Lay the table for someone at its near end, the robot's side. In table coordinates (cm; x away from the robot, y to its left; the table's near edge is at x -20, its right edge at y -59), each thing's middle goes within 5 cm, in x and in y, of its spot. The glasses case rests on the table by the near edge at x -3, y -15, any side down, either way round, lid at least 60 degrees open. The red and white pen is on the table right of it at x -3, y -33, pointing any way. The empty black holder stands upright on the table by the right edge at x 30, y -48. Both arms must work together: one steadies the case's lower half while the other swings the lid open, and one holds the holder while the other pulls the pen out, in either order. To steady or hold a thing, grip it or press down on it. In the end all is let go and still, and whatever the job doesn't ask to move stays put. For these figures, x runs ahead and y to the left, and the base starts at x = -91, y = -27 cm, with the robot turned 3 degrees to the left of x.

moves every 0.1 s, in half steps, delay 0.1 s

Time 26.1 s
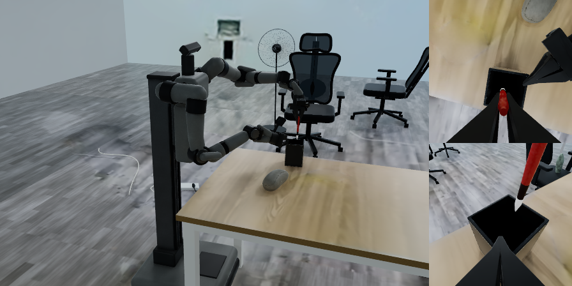C520 R593669737576537553557499418000e483659668 L604646736498592462400501508008e532599806

R498506499
R496506499
R498506499
R498506501
R498506499
R498506499
R498494499 L493496506
R498484499 L486494515504502499500
R496468501 L474490531509506495500
R499452504 L463490542512510497500
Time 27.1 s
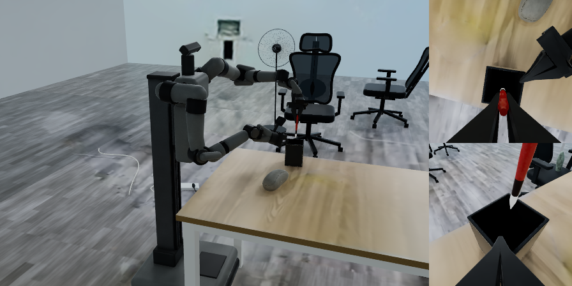C520 R592669736576539552557499418000e484658668 L601644737498593463400501509008e530596808

R501450510489484505514 L462490549512512497500
R504450513479470513509 L465492552512510497500
R508450512473462514513 L463498553513510494500
R509454516474462512506 L464500555513510494500
R506460519474460512511 L465502556512510497500
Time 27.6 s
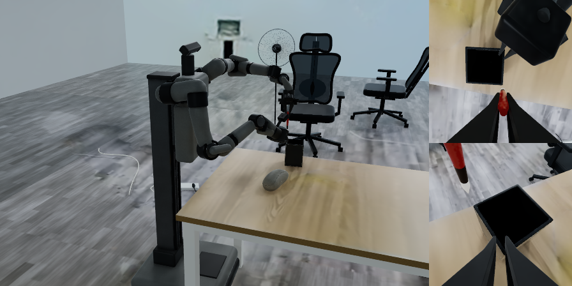C520 R591668736558560555571495430012e495649662 L591642749498596473402503518008e521584815

R502460527475460514509 L467502558512510497500
R503460524475460514513 L467506558512510497500
R504460526475460514509 L465508556512512497500
R502464527474460516512 L465506556512510497500
R500464529474460516508 L466502554512510497500
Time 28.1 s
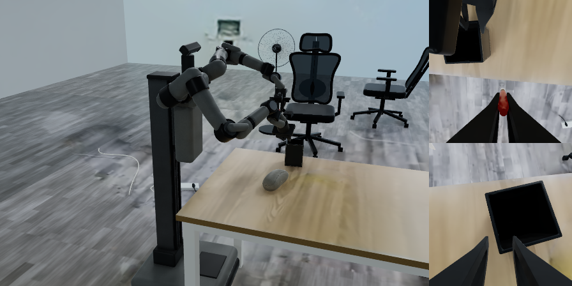C520 R591667736528582550590496457030e513626659 L583643762498598483404503528008e510569818

R501462531482466510508 L475500541510508497500
R501462531488474503505 L484498530507506496500
R500472527496484499500 L492500515503504497500
R497480524501490496500 L500500506
R497480524503492495500
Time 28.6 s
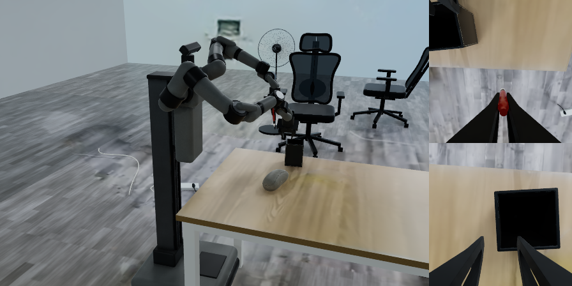C520 R592665738511591541596500474039e522610664 L577644770499599488405502531008e503560816

R497480524503492495500
R497478524503494495500
R496480522503494497500
R496484520503494497500
R498488513
R498492507
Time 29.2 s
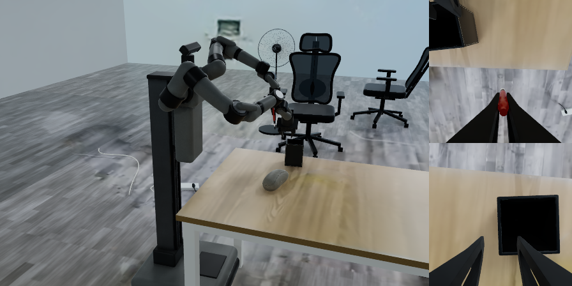C520 R592663740511590542597499476039e522610664 L578644770499599489405503532008e503560816

R499494502
R499496502
hold
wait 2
R499506504
R500512506
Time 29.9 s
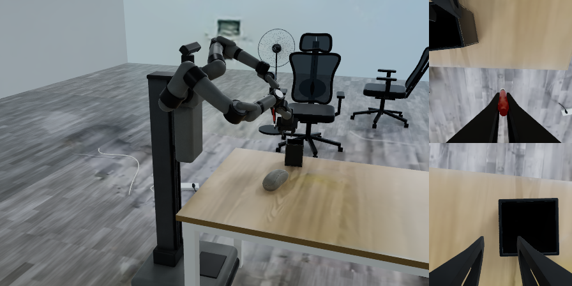C520 R591663740511590543597499477039e522610664 L578644770499599489405503532008e503560816

R503528512
R507542510
R505550511
R508546512499500498500
R508544514
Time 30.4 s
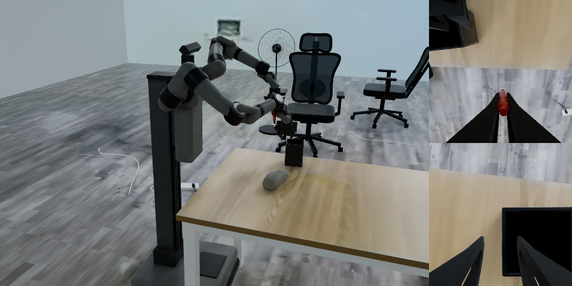C520 R591670744510590543598500478039e522613668 L578644770499599489405503532008e503560816

R508544512
R507534508
R506526505
R506514500498502499461
R505508496498502499461
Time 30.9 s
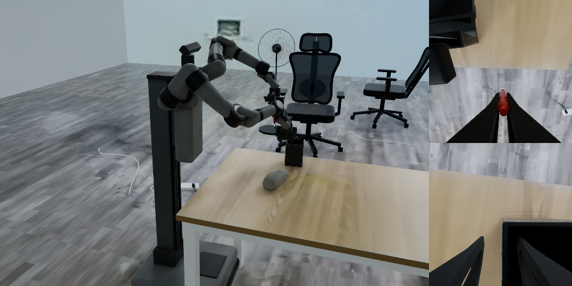C520 R592677747509589544598500479031e522616672 L578644770499599489405503532008e503560816

R505504494498502499476
R505504494
R505504494
R505504494
R503504495
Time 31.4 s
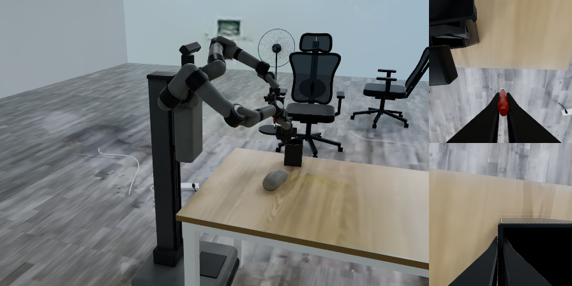C520 R592678748510590543598500479004e522616672 L578644770499599489405503532008e503560816

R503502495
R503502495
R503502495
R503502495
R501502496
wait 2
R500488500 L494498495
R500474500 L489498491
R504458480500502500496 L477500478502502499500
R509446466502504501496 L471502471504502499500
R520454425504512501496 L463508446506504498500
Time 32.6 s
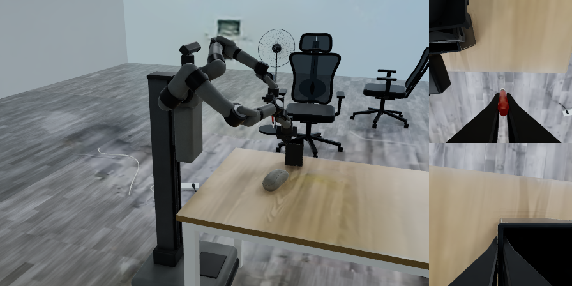C520 R593675744512590541597498477004e522615670 L575644767500599489406503534008e504561816

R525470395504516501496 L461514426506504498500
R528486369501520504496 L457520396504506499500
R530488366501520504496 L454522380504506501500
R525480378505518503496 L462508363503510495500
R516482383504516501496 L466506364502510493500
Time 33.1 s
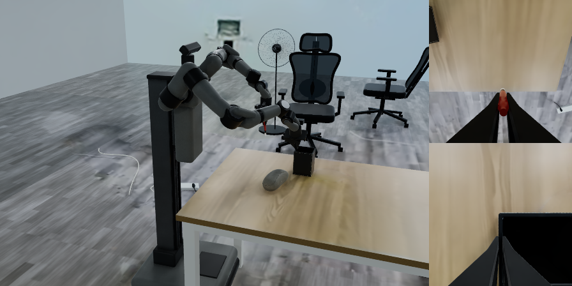C520 R601671716519590538592498461004e518612655 L564651747500600496406501535008e513573815

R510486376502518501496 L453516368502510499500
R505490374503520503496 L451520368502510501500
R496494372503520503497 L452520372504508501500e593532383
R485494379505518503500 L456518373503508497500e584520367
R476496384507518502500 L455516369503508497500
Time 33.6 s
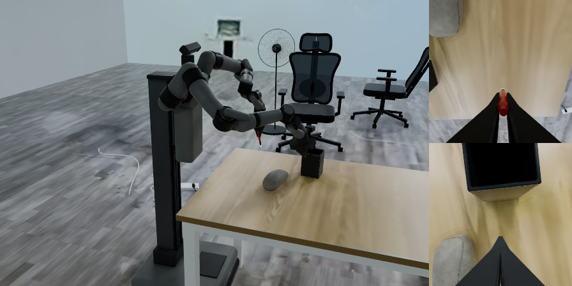C520 R604670682526591533583497444000e510611642 L553657716502600500409502541008e535587797

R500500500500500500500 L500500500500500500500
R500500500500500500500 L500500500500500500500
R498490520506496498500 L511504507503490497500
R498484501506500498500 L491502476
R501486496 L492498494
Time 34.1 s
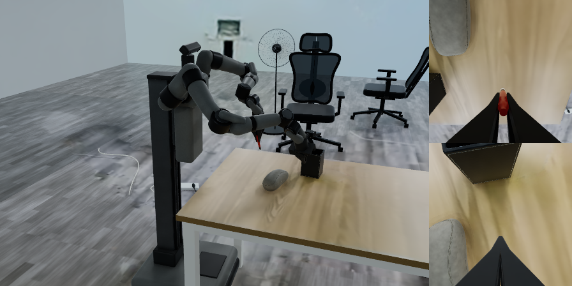C520 R602672673527591532580497440000e506612638 L552658707504600501409503542008e542589785

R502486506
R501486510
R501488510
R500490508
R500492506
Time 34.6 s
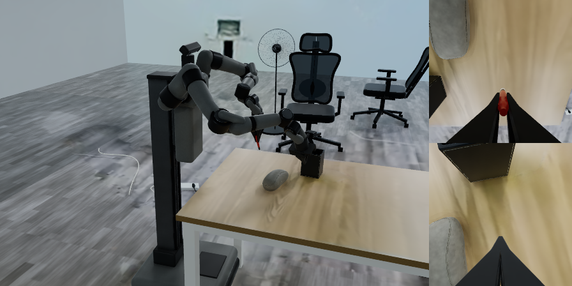C520 R602671672528591532579498439000e506611637 L551658707504600501409503542008e542590784

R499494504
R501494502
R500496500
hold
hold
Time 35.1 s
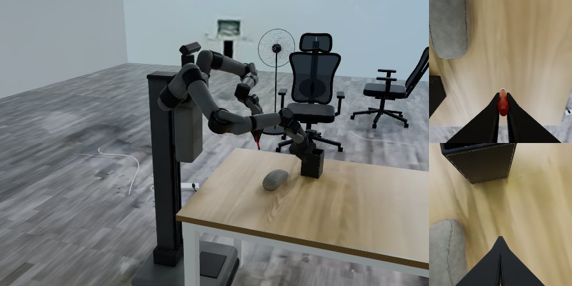C520 R602670673528590533579497439000e506611637 L551658707504600500409503542008e542590784

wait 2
R503488516500496500514 L499500502
R505478530500494500508 L495504506
R511462559502490499518 L491512511
R513450586502486501512 L487518520
R516462604502484501517 L484520524
R520478603500486500510 L486520523e493494512
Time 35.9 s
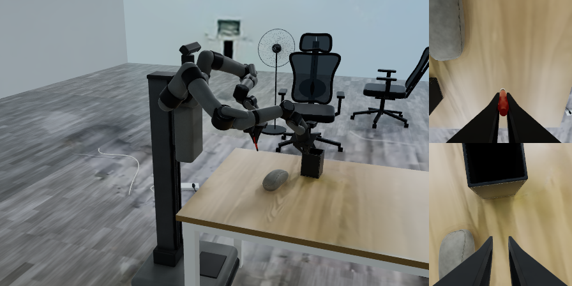C520 R604662684526589537583499445021e510608641 L549661709504600500410503543008e542591786

R518496601500486500513 L487520520e493492511
R514504604500486500509 L483520522
R512504582500488500509 L489512514
R509500560500490500505 L488510510
R508500527 L495506506
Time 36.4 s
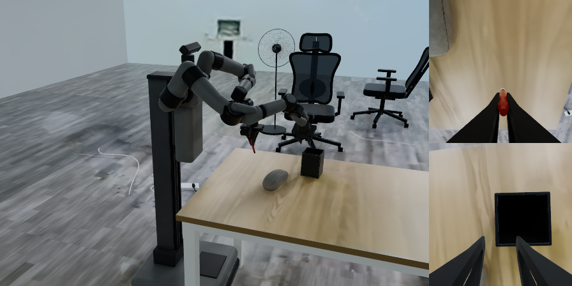C520 R608660708521589541589500454037e519608654 L546665713504600501409504542008e540592788

R504504505 L497502503
R501506496
R501506496
R501506496
R501506496
hold
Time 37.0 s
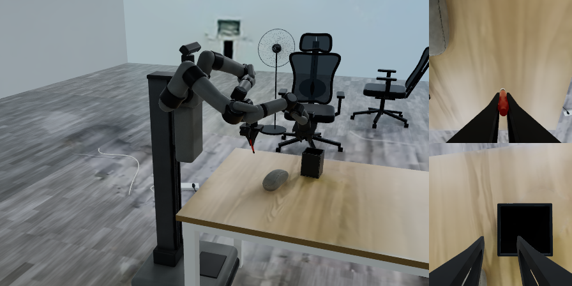C520 R609660710521589541589500455038e520607656 L545666714504600501409503542008e540592789

hold
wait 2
R501506502
R502514506
R501530512
R504542520498500501500
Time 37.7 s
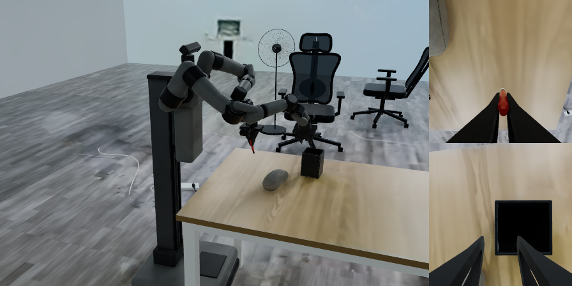C520 R610662710521589540589499455038e520608657 L545666714504600501409503542008e540592789

R502550520
R506546521
R506544521
R506546521
R505534517499502498500
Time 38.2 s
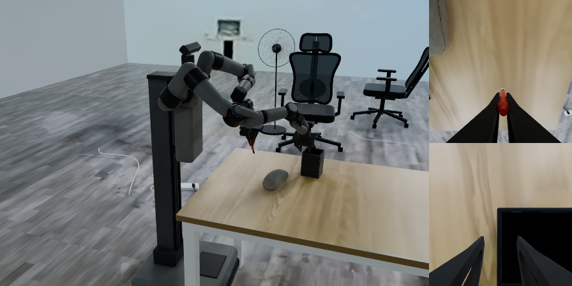C520 R610674713520590539590500455038e521612662 L545666714504600501409503542008e540592789

R504522513
R505508509499500498461
R504500505499500498461
R503498503499502498476
hold
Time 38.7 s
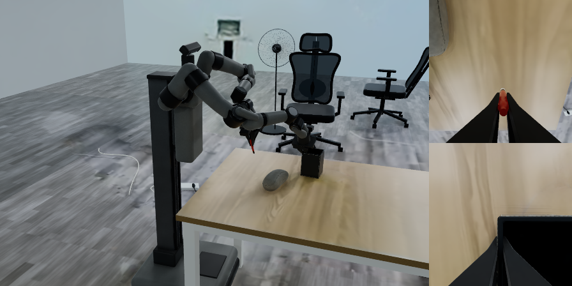C520 R611679715520590539589500455004e522614665 L545666714504600501409503542008e540592789

R503498503
R503498503
hold
hold
hold
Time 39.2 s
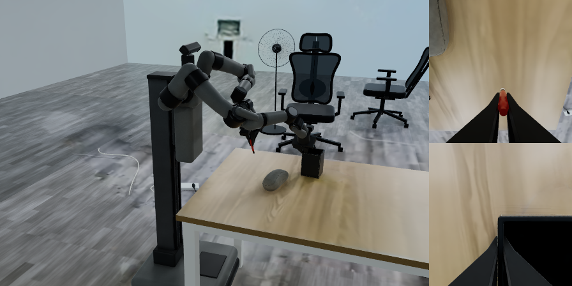C520 R611679715521590539589499455004e522614665 L545666714504600501409503542008e540592789

hold
R500490500 L499498498
R500480500 L499500496
R496466487 L498500492
R496456478 L500498492502502499500
R490466438500508500496 L497498488e509488481
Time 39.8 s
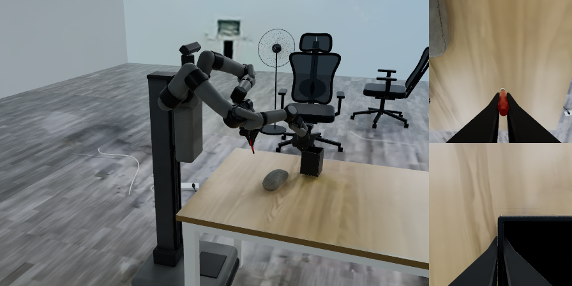C520 R610676715521590539589499455004e521614663 L545666713504600500410503543008e540592788

R482484410501514502496 L497500488
R479496387501516502496 L493498477
R481500380498518501496 L490502472
R477498388498518501496 L484502461503500503500
R479494392500516500496 L481502451503502503500e521502436
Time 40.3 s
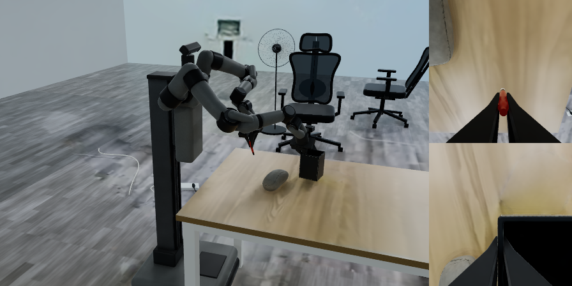C520 R605673694525590536584499445004e514614648 L544666708505600501410504544008e542592782

R479492392502514499496 L474502439503504503500e521504423
R480492389500516500496 L482498430504504499500
R478494390500516500496 L476500426
R480492395499516498496 L469500424505504503500
R479492394499514498496 L467500422503504503500
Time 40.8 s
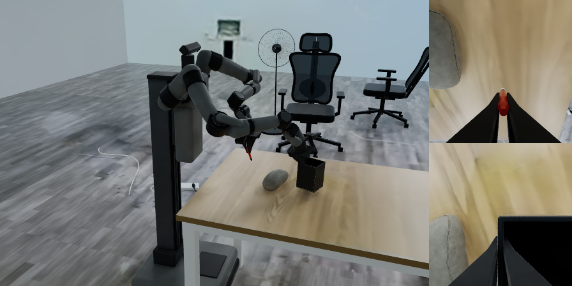C520 R600673668529590532575499434004e503614635 L540668693505600504411503546008e546595764

R479492394502514499496 L467500422503504503500
R477492394502514499496 L476502426502504499500
R478490396502514499496 L477504430
R475490401502514499496 L473512437
R477492400502514499496 L473518443
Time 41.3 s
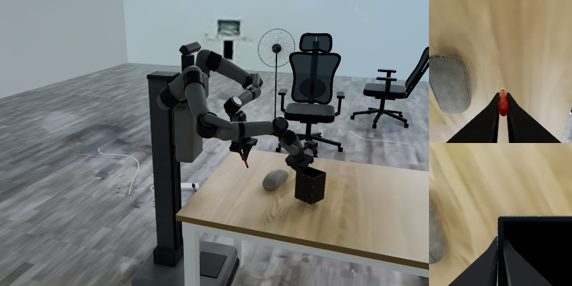C520 R595673641534590527565498424004e493612627 L534670674505600505413502549008e545597743

R476494397502514501496 L473522450
R475492395502514501496 L474526454e477508442
R475492395502514499496 L478526452e475504445
R476490397502514499496 L473526452
R481492420502512501496 L476516461
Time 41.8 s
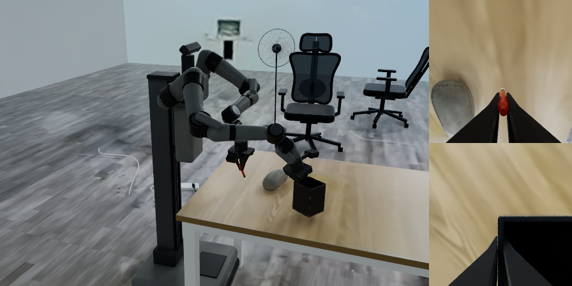C520 R589673616538590522555498417004e487610622 L530676662505600506412501548008e541600730

R486492446502508501496 L479512473
R495488476 L493504483
R500488492 L496500493
R501488498
R501488498
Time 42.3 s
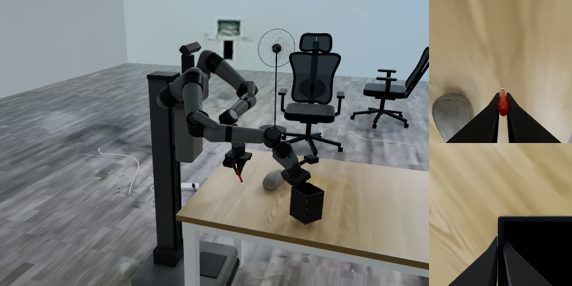C520 R586673606538590521550499414004e485609621 L527679657504600506413501549008e538601725

R501488498
R501488498
R503490495
R503490495
R501492496
R501496498
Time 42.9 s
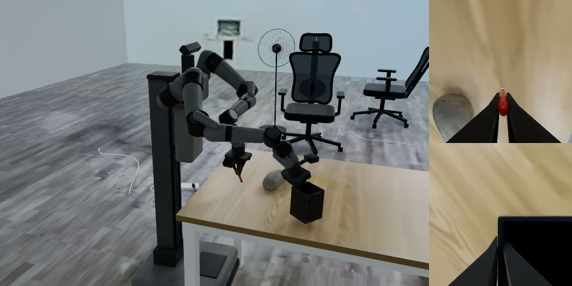C520 R586672606538590522551499414004e485609621 L527679657504600506413501549008e538601725

hold
hold
hold
R500500500 L501508502
R500502500 L500516500
R500508500 L496528495
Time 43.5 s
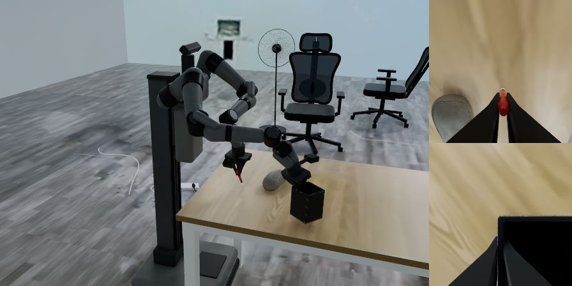C520 R586672606538590522551499414004e485609621 L527680657503600506413500548008e538602724

R500514500 L492532488e485506479
R498518501 L485532477e479504471
R499520504 L482532474
R501520504 L482536476
R500520500 L480538477
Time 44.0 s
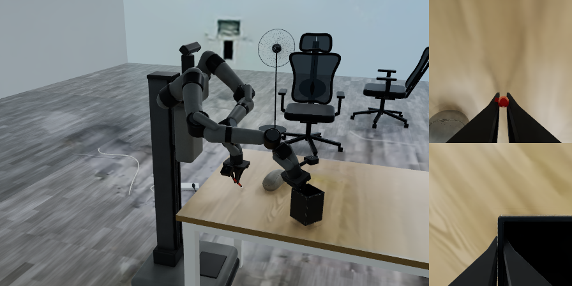C520 R586675605538590522551499414004e485610621 L524687653504600506413500549008e534605719

R499518502 L484542480
R501516502 L487544485
R502514501 L491532490
R502512501 L494522493e485502486
R502506501498500499531 L499512496502502499523e491496490
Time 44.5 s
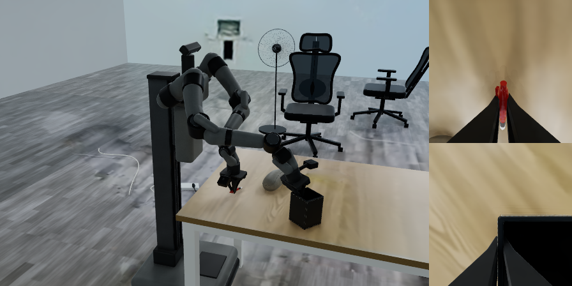C520 R585678606537590522551500414004e486611622 L522697649503600506413500549007e529610715

R502504499498500499531 L498502499502500499523
R500504500498500499523 L499496496500500500515
R498504501500502500505
R498504501
hold
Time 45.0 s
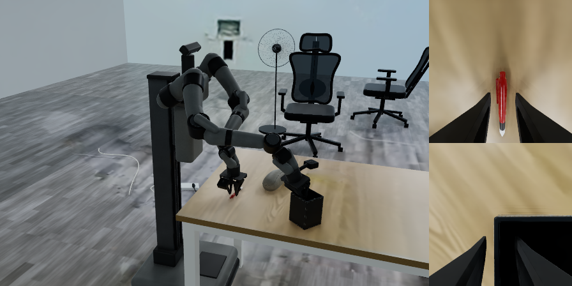C520 R586678605538590521551499414033e486612622 L522699649503600507413499549029e528610714

hold
hold
hold
hold
hold
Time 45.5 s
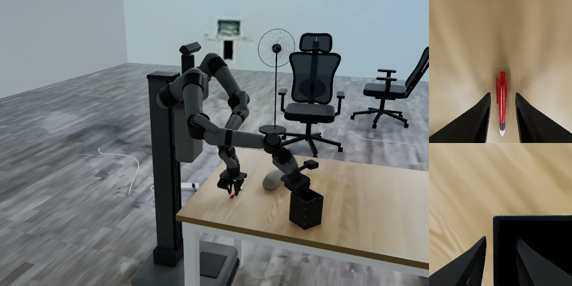C520 R586678605538590521551498414033e485611622 L522699649503600507413499549029e528609714

hold
R496484499 L500480500
R493470496 L500464500
R482440489 L505432503
R473418481 L511416509
R456424507504490493507 L551428531481500512514
R438448537512482484507 L581450553459500523514
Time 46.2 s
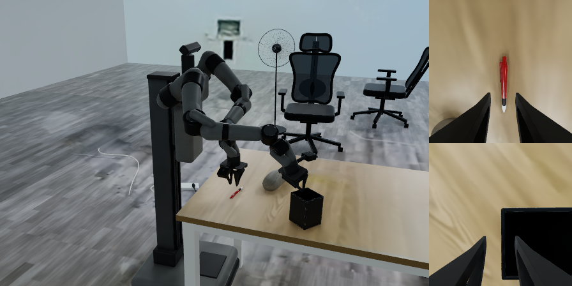C520 R583667606539589523552499415035e480606619 L522684648501600503414500551032e532603719

R410494560520474482514 L620474581454494526521
R393524574521472481511 L632482592456492528514e555470698
R388526580523470479515 L621476585454496528521e524470683
R392518578521470479510 L615466578454498528515
R395514575521470479515 L611470579454498526521
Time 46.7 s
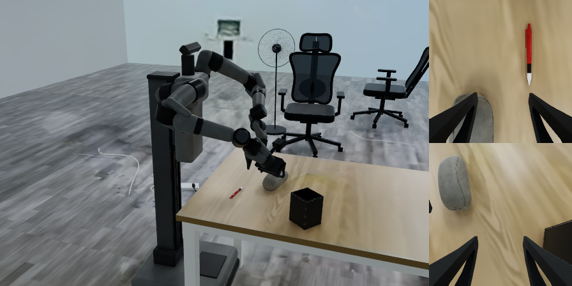C520 R562663626548572551572500431055e457594614 L548675663477589461414500551064e547599761

R398510583523468479511 L606478581452498529514
R396512585523470479515 L599500587456498528516
R401510586522470477510 L593520593461496529510
R402508586522468475515 L566546595462498528506
R401508588522468475510 L553564595466498525500
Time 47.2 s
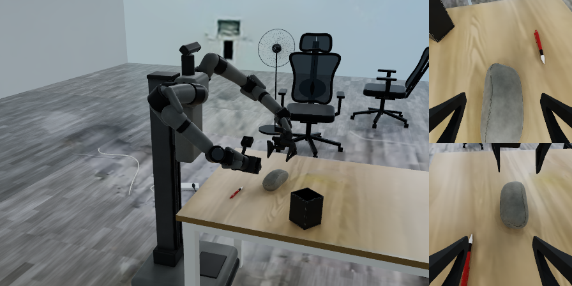C520 R538665649544547577588494453077e452584615 L573670681460558429414503551088e543606783

R423508569518474482510 L531560574475500520500
R446506550513482488505 L519546551484500515500e483564493
R473502523504490493500 L500512508488502508500
R492500507 L496498495494502502500
R496502499 L494498495
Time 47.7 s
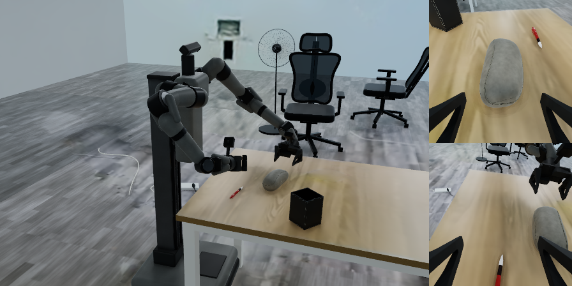C520 R525666662535533588594487467088e452588615 L582681697455540420413500549089e539621784

R496502499 L497496497
R496502499 L497496497
R496502499 L498496499
hold
hold
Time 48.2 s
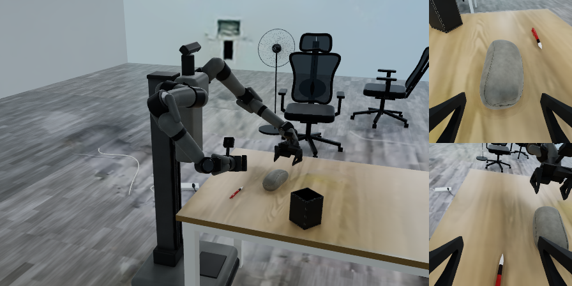C520 R524666662535533588594487468088e452588615 L581681696455540420413500549089e539622784

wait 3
L498510499
L497522497500502500500
L497542488500504500500
L499560488
L492554481499502502500
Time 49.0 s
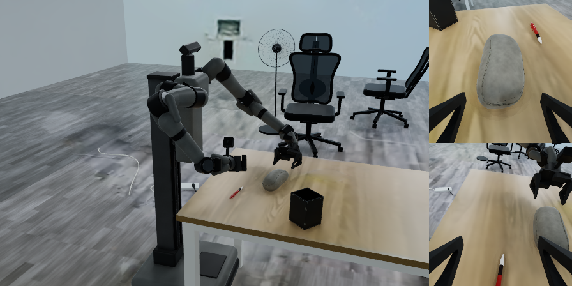C520 R524666662535533588594487468088e452588615 L581687695453541422415501552089e539624780

L487544477
L488528474
L486518473
L492510479
L497508488
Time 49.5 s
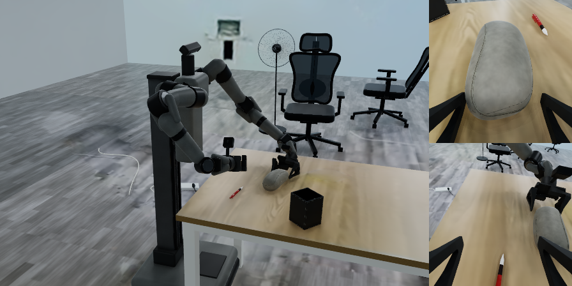C520 R524666662535533588594487468088e452588615 L578695690451539422416501554089e539630772

L501506496500498500494
L502506499502498499494
L502504499500498500487
L502502501500498500487
L502502501500498500487
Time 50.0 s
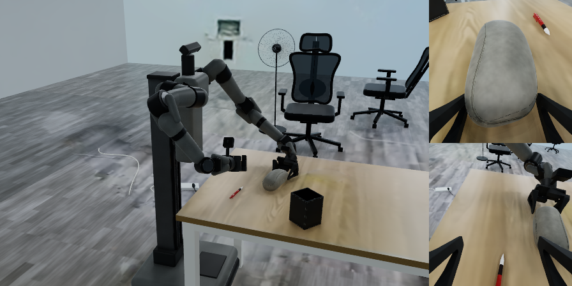C520 R524666662535533588594487468088e452588615 L577696689451540422416501554077e538631771

L502502501501498502487
L502502501501498502494
L501502502501498502494
L501502502500500500494
hold
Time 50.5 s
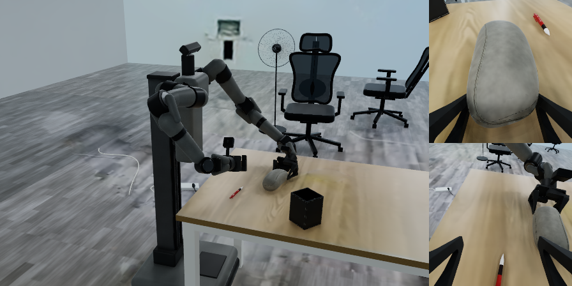C520 R524666662535533588594487468088e452588615 L577696688451539422416501554074e538631771

hold
hold
hold
R501502504 L501490502
R502506508 L501480502
R506514515 L483470511500496500490
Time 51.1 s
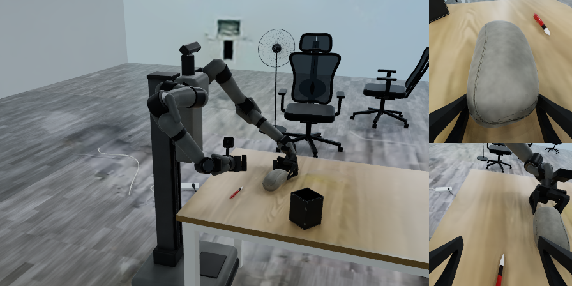C520 R524666663534533588594487468088e452589615 L577696689451539422416501554074e538630773

R510522520 L466466525500492500490
R512524526 L453474545500488500490
R514522525 L446484558500484500490
R514520525 L434492559500484500490
R512522526 L434492557500486500490
